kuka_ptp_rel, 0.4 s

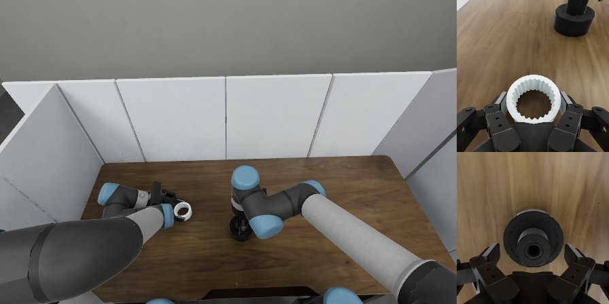R joints -161 -100 130 -120 -90 112, 302 -1 73, 1 1 -100, -100 5 -1, 85. L joints -174 -82 138 -145 -140 91, 382 232 33, 7 -76 -64, -100 -8 -1, 64. Camera -84 60 912, 66 -3 -75, -6 -100 -1

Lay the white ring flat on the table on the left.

R: PTP_REL {A1 0.11, A2 0.42, A3 0.38, A4 -0.80, A5 0.00, A6 0.11}
R: GRIP(85.0)
L: PTP_REL {A1 0.00, A2 0.36, A3 0.11, A4 -0.48, A5 0.00, A6 0.00}
L: GRIP(24.4)
